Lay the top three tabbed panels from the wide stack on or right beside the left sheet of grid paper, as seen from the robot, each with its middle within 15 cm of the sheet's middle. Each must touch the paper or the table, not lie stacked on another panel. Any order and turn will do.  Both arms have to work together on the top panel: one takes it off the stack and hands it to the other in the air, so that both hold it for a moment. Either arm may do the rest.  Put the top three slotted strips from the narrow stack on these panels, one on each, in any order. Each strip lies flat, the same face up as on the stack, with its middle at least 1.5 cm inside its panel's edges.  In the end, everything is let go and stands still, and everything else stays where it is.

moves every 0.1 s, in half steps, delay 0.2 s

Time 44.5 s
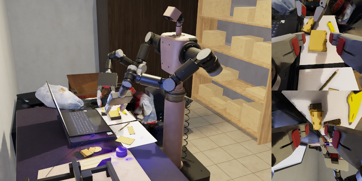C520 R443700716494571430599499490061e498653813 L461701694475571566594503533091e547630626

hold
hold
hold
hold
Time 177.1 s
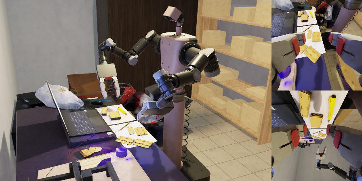C520 R456684719523571433595499532076e481632814 L517677615480565574598505521092e571604586

Le510516497
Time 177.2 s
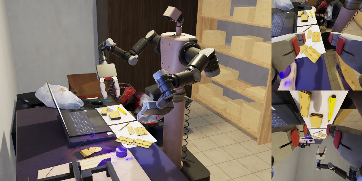C520 R456684719523571433595499532076e481632814 L517677615480565574598505521092e571604586

done
